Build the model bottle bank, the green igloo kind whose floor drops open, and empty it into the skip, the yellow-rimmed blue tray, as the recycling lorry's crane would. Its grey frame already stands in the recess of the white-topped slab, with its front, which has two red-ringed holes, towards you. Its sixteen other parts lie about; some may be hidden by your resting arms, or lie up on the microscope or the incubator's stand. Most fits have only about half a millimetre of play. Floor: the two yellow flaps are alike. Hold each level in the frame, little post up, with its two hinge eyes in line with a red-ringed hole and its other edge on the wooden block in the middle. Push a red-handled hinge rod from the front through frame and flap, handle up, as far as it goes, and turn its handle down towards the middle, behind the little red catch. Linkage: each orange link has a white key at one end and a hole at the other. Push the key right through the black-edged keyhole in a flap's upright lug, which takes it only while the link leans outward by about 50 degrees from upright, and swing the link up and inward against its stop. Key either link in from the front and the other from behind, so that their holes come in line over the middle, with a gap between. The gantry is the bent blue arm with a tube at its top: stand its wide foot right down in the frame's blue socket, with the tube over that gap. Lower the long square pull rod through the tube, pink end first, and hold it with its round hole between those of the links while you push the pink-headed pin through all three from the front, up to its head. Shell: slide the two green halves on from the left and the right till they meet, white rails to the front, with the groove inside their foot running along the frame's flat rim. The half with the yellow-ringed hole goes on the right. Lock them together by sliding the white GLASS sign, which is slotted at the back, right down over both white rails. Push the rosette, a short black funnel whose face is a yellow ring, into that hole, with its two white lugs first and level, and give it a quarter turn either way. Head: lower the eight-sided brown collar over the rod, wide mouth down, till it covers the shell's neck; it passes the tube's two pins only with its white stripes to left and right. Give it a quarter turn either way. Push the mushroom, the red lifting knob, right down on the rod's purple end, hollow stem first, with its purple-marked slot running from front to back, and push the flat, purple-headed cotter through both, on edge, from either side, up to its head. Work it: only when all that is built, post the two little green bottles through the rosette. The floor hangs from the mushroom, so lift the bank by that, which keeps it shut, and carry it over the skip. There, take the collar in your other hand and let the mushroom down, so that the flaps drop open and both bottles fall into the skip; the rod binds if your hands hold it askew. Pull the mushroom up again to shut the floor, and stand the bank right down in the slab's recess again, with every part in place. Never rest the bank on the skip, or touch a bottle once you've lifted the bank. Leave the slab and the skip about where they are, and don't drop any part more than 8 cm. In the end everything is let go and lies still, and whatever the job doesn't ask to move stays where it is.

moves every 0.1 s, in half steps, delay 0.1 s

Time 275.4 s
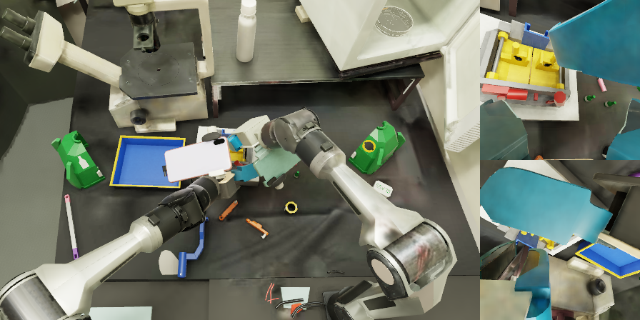C562 R506680363466587536426499433018 L510690351535565567590457495012

R508494502 L501500510
R508494502 L501500506
R510494504
R508496502
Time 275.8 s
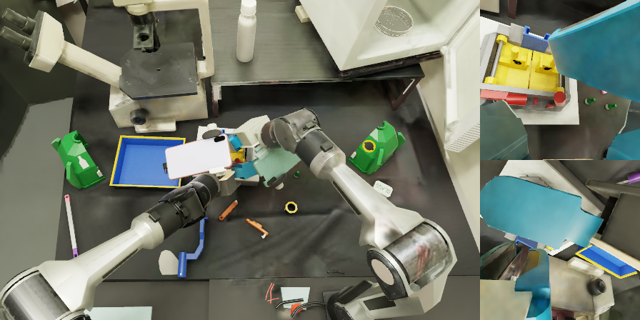C562 R507680363466587536426499433018 L510690353535565567590457495012

R507494504
R507494504
R510494504
R508496502
R508496502
R508496502
R508496502
R508496502
R508496502
R505496503
R503498502
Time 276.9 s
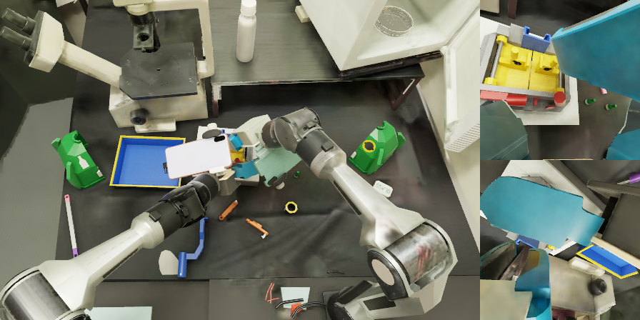C562 R507680364467587536426500433018 L510690353536565567590457495012

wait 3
L496504500501500494509
L492506502502498489500
L490508501501498484500
L487510502500500481500
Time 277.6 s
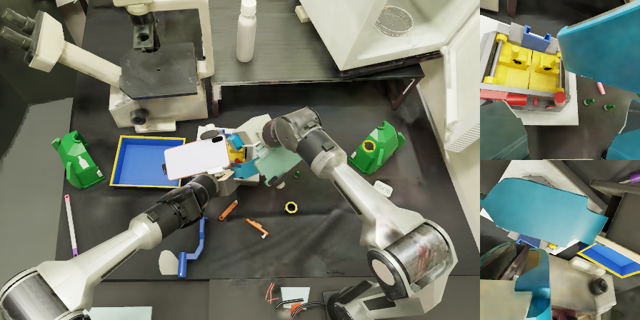C562 R507680364467587536425500433018 L510690353538563567588453495012

L485512502500500481500
L483514501499500483500
L484514499499500490500
L484512499
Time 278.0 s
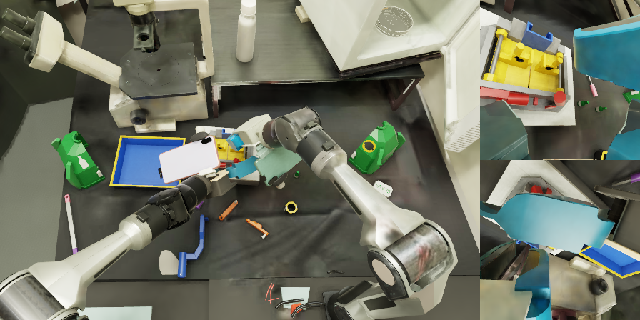C562 R507680364467587536425500433018 L510690353545558567582443495012

L485512498
L485512498
L487512499
L487512499
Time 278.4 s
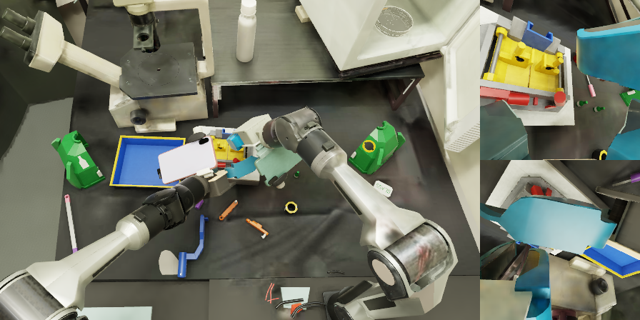C562 R507680364467587537425500433018 L510691353547557567581441494012

L485512498
L485512498
L487512499
L487512499
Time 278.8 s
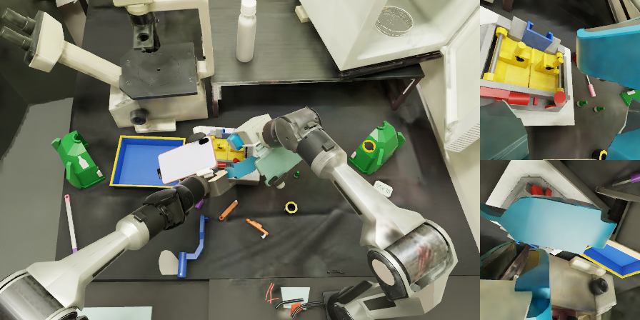C562 R507680364467587537425500433018 L510691353547557567581441494012

L485512498
L485512498
L485512498
L487512499498498503514
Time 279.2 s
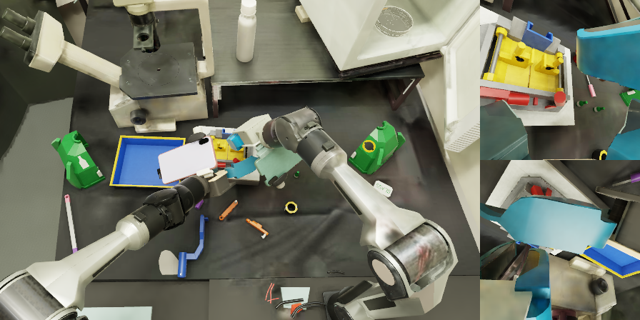C562 R507680364467587537425500433018 L510691353547557567581441494012

L487512499498498503510
L488510497
L490510496
L490510496
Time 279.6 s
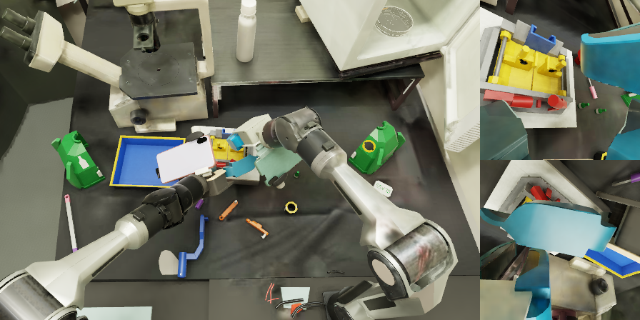C562 R507680364467587536425500433018 L508691354546557568581441495022

L491512495
L491512495
L491510495
L491506492
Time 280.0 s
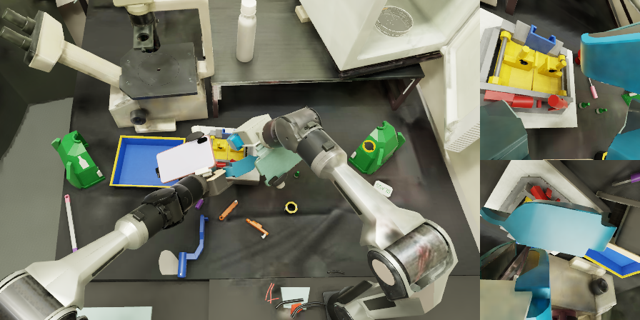C562 R507680364467587536425500433018 L508691354546557568581442494022

L489502491499498502500
L490498489
L491492488
L489482484502496501500
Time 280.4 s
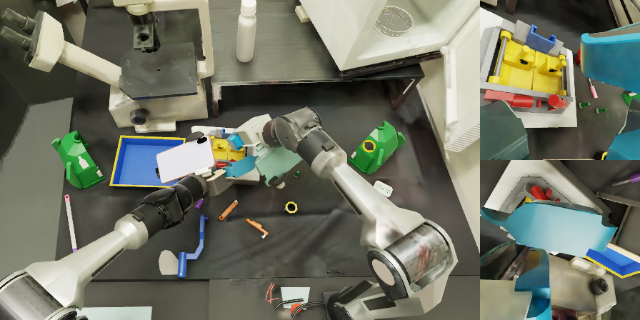C562 R507680364467587536425500433018 L508690354546557568581441495022

L488476481
L488470481
L488470481
L492480483
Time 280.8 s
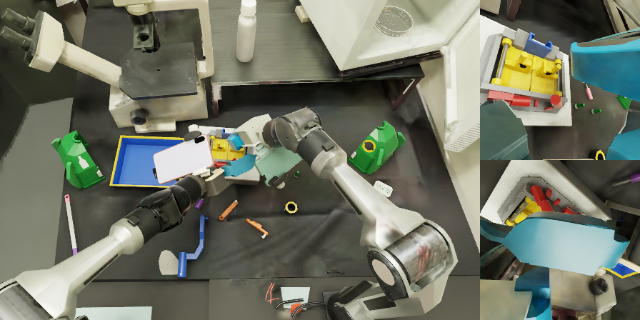C562 R507680364467587536425500433018 L507686353545556569581441495022

L496488488
L499490490
L500490493
L500490493
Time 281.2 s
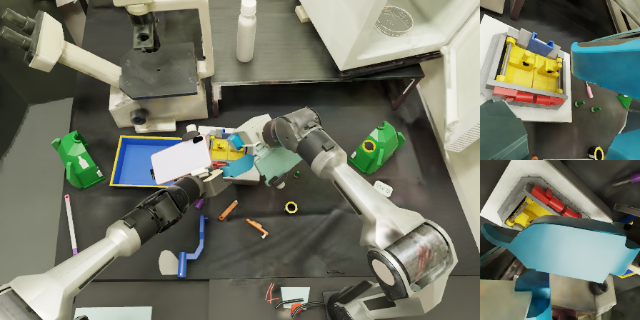C562 R507680364467587536425500433018 L506685352545558569581442496022

L500490493
L500490493
L500490493
L500490493
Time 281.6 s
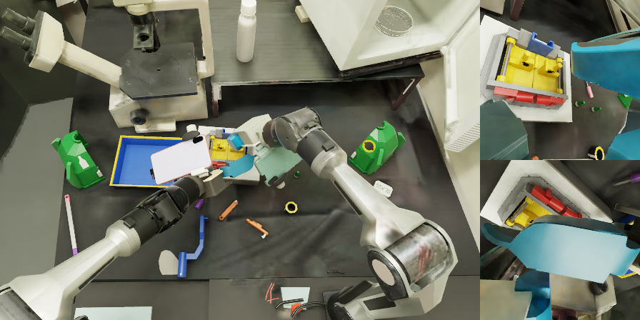C562 R507680364467587536425500433018 L506685352545558569581442496022

L500494496
L499496497
hold
hold
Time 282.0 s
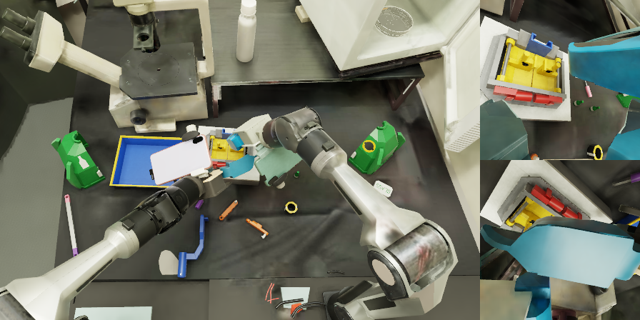C562 R507680364467587537425500433018 L506684351545557569581442496022

R515496507499510502500 L499502471498504511500
R529490511497524505500 L496506441494510522500
R553480516494544510500 L497506425488516530500
R568474519492556516500 L496504422485520533500
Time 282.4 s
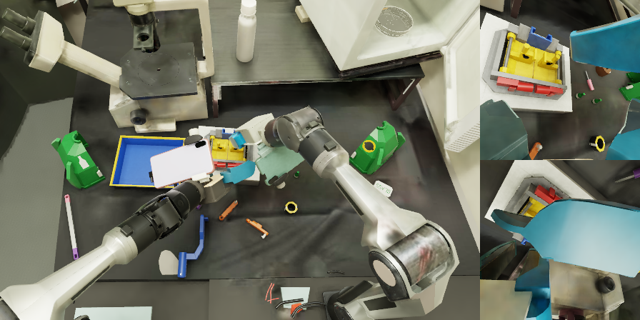C562 R510679365469587538420498440018 L506684346543562566585448494022

R585466515492570521500 L499496436484522534500
R593464510493576524500 L502490447484526534500
R599468492490580527500 L502494466486528534500
R600474479489582529500 L504506479486530534500
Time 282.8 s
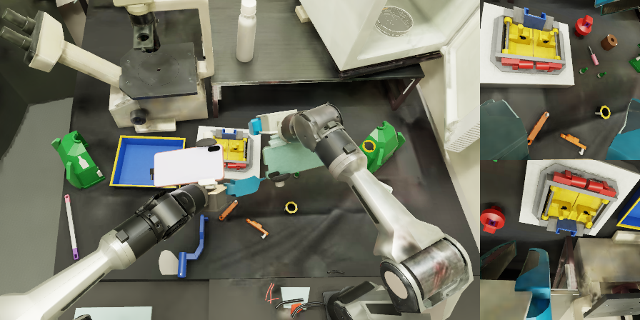C562 R523671368475585547404486474018 L507681336539573556592462486022

R601484461486582531500 L500526488488532535500
R601490450485580533500 L500538493488532535500
R602502448485580536500 L495546497491532534500
R603514451488580535500 L494552499492532532500
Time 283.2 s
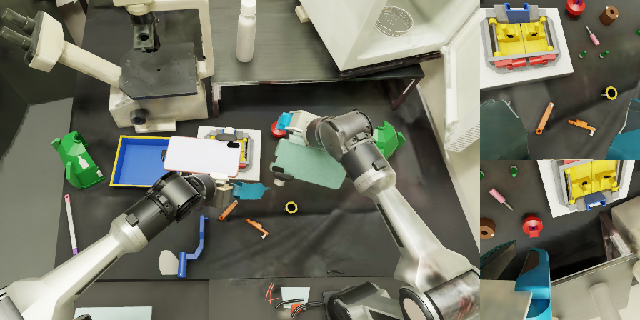C562 R540666363483584552407468521018 L508682334535582545593477470022

R603522462490580536500 L494558499493534531500
R601526473492580535500 L495562497493534531500
R592522484496572533500 L494566494493536531500
R581520491501566529500 L494570491492536528500
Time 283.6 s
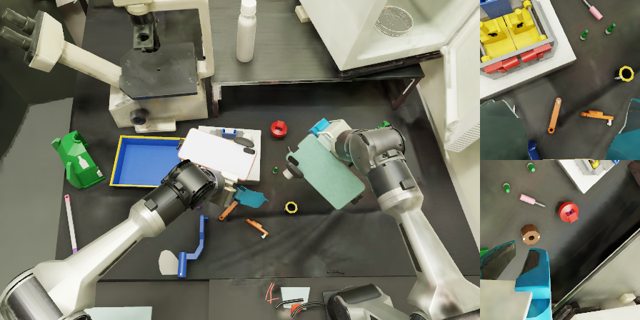C562 R558668357492584554434455560018 L509689333529588537588491453022

R560514497503552523500 L494572487491536525500
R545512499503540518500 L494572482491536525500
R523508500501522510500 L494552487494524517500
R509506501501510506500 L493532493495514511500
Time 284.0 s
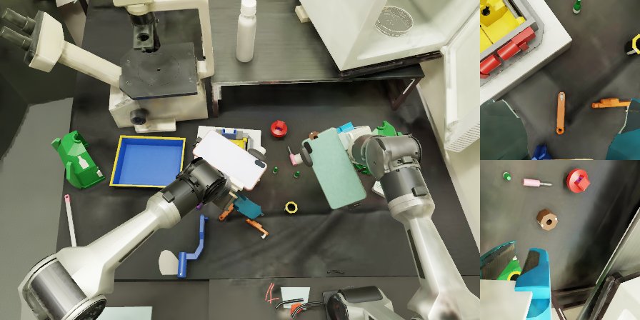C562 R568669356499583556460448576018 L509698331524593528577499436022

R499506502 L493518496497504505500
R499506502 L493514496
R499508502 L493514496
R499508502 L493514496
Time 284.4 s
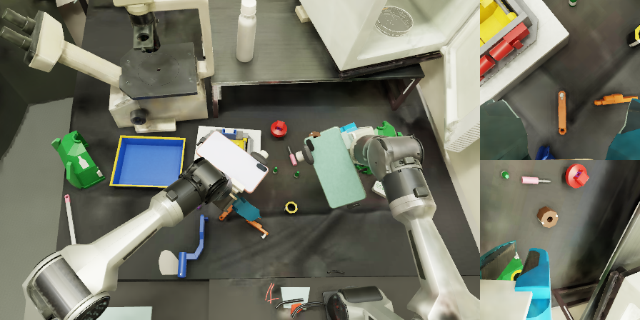C562 R569669356499583556463448577018 L509699331524593527574501433022

R499508502 L493514496
R498506503 L493514496
R498506503 L493514496
R497506501 L495514497
R497506501 L495512497
R497506501 L495510497
